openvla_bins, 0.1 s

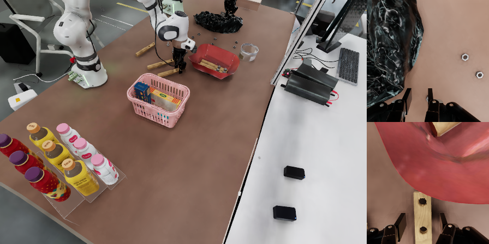R -32 -346 1290, -6 59 81, 47 73 -50, 56. L 334 -794 1471, -6 59 80, 45 73 -51, 30. Camera 852, 6 -59 -80

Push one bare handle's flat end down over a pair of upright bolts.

128 128 128 128 128 128 157 128 128 128 128 128 128 84
